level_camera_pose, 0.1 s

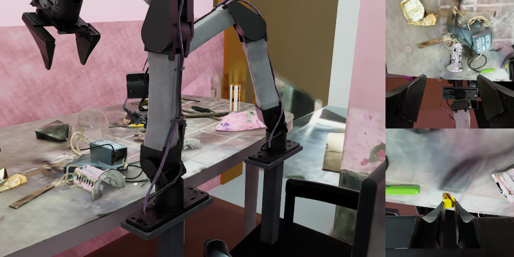R -45 399 1090, 2 100 0, 42 0 91, 16. L -292 134 944, -38 87 30, 64 2 77, 87. Camera 443, 0 30 95, 100 0 0
R489600522502600500542500591016 L427533486462587530564502577087

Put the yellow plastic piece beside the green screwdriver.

R488601521501600499542500591000
